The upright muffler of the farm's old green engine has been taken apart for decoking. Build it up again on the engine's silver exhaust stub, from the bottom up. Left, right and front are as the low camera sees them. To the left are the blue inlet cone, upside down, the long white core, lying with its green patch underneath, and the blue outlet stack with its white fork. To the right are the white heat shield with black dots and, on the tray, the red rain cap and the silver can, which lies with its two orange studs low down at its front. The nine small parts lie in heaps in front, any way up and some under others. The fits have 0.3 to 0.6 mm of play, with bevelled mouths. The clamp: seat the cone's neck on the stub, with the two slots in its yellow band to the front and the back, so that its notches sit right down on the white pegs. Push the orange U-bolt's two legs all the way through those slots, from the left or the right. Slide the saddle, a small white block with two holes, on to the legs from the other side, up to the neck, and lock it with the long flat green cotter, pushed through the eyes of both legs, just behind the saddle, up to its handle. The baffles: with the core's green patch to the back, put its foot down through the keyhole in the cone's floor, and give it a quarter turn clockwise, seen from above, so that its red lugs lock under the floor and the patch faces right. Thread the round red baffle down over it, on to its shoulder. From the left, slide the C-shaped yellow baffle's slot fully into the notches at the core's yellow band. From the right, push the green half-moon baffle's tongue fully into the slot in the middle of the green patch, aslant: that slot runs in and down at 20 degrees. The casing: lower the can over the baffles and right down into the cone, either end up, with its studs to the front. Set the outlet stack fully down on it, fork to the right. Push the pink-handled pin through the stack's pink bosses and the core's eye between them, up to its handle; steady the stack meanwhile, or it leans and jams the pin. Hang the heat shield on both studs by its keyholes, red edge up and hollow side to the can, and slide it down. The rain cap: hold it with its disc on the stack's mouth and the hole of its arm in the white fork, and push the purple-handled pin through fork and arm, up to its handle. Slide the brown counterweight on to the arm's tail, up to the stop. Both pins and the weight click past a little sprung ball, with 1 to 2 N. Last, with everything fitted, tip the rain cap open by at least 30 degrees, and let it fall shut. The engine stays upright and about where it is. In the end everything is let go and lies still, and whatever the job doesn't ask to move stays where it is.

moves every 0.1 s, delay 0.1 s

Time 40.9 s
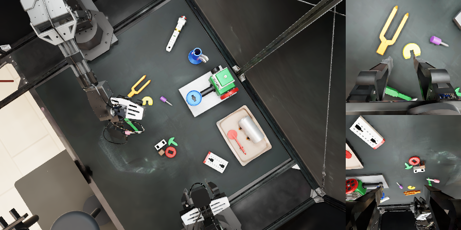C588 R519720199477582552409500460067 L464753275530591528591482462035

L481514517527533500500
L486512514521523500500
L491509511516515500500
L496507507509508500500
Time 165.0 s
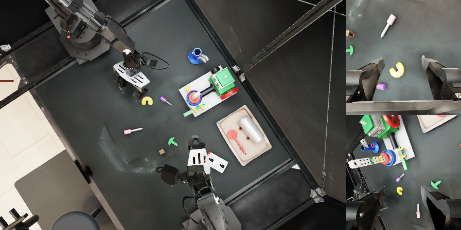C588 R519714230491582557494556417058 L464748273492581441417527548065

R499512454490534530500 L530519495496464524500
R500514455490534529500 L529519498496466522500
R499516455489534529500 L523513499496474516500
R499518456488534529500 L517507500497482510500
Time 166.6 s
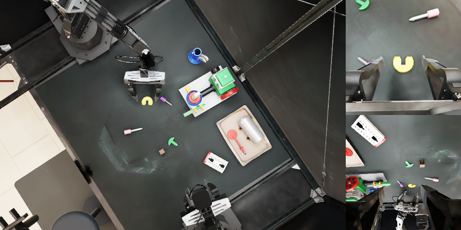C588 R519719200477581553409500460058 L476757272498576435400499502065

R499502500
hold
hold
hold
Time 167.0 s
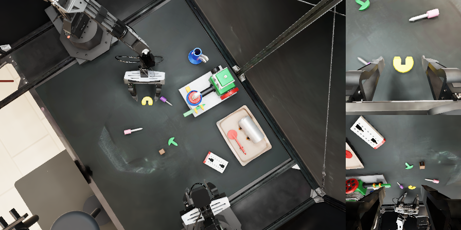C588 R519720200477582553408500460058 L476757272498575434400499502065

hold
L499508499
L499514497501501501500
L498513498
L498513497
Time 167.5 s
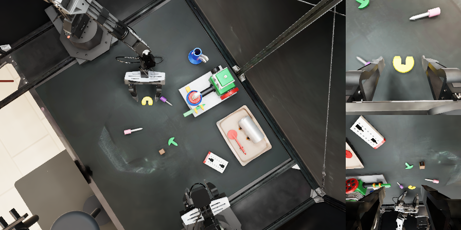C588 R519720200477582553409501460058 L476759272497576435400497501065

L499513496
L498514496
L498510496
L497510496
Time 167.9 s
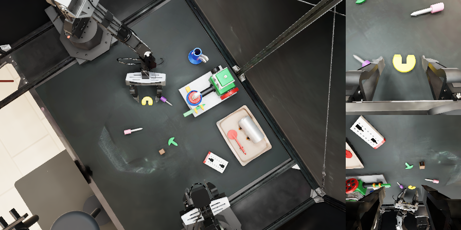C588 R519720200477582553409501460058 L476762272498576435400498501065

L497510496
L496511496
L496509496
L496507497
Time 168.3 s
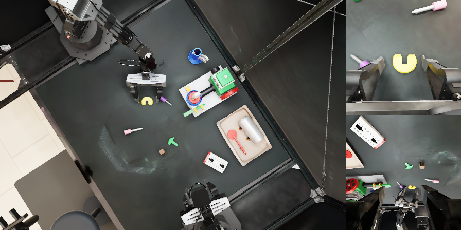C588 R519720200477582553409501460058 L476765271498576435400498501065

L496508497
L496506498
L496505498
L496504498
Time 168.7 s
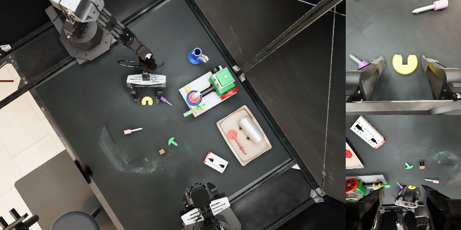C588 R519720200477582553409501460058 L476766270498575434400497500065

L495505498
L496505498
L496504499
L496504499
L496504499
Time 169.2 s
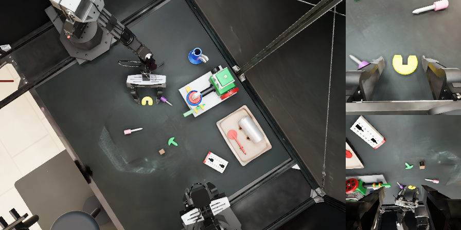C588 R519720200477582553409501460058 L476766270498575434400497500065

L496504499
L496504499
L496503499
L496503499
L496504499
L496504499
L496502499
L496499499
L496500499
L497500499
L498500499
L498500499
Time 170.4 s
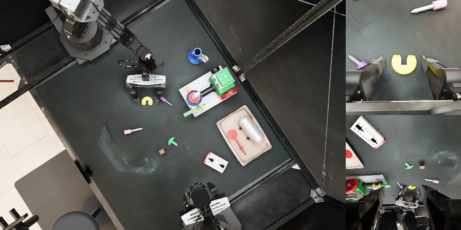C588 R519720200477582553409501460058 L476766270497576435400497501065

L498500499500501500460
L498500499500501499460
L499500499500501500460
L499500500500500500460
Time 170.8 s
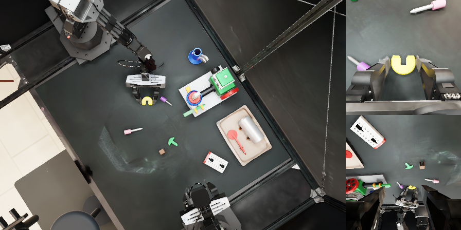C588 R519720200477582553409501460058 L476766270497576435400498502044

L499500500500500500460
L499500500500500500460
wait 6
L500492500
L500484500
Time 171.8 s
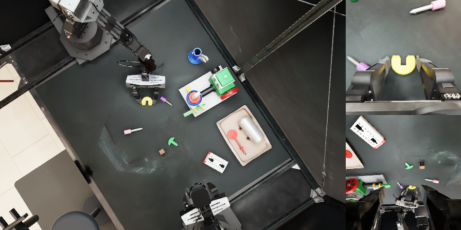C588 R519720200477582553409501460058 L475765270497576435400497502044

L507474501500498499490
L513467502500497499490
L531462505500490498490
L549458509500483498490
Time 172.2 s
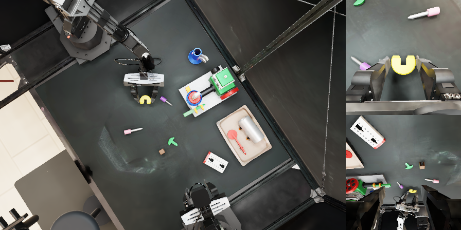C588 R519720200477582553409501460058 L476757271498577436400495497044

L563456517500477497490
L569453522500474496490
L566452525500474495490
L562452526499475495490
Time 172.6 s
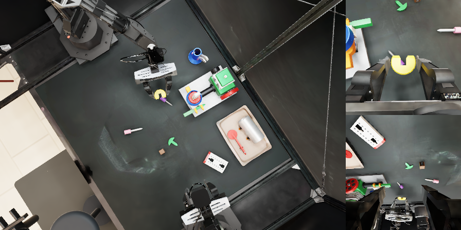C588 R519720200477582553409501460058 L495744278516578439405494468044

L548461521499481495490
L535470516499487495490
L522480509499493496490
L516485505499496496490
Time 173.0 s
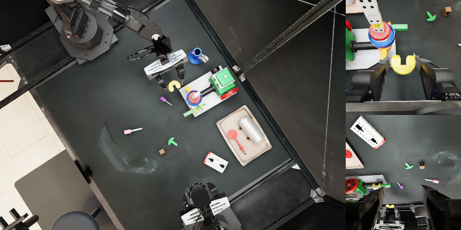C588 R519720200477582553409501460058 L505736283527578443412496453044

L513487503499498496490
L512487502499498497490
L512487502499498497490
L512488502499498497490
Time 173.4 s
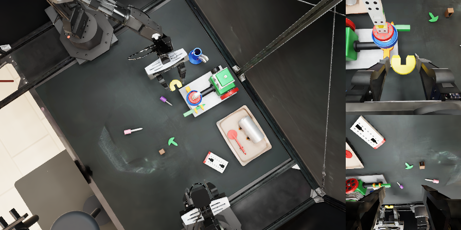C588 R519720200477582553409501460058 L506735283528577443412497452044

L508492502499498498490
L505495502
L503497501
L502499501
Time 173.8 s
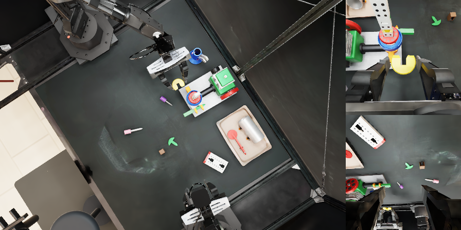C588 R519720200477582553409501460058 L508733284530577443413498451044

L501499500
hold
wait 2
L509499497
L519499494
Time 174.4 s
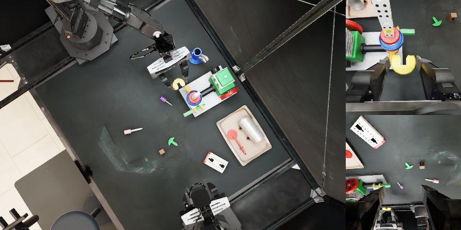C588 R519720200477582553409501460058 L510732283531576443413498450044

L515503495
L513504495
L513504495
L514505494
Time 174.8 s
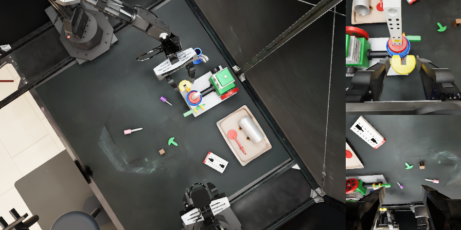C588 R519720200477582553409501460058 L515732282532576443413498450044

L508505496
L506505495
L505505494
L504504493
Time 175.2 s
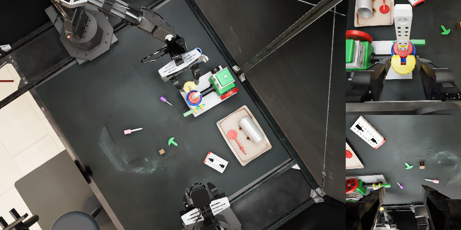C588 R519720200477582553409501460058 L519732281532576443414498450044

L502504493
L500505492
L500504490
L500504491
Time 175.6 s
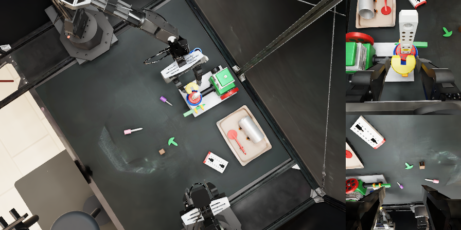C588 R519720200477582553409501460058 L521732279532576443414498449044

L499504492
L499505494
L499504495
L498504496
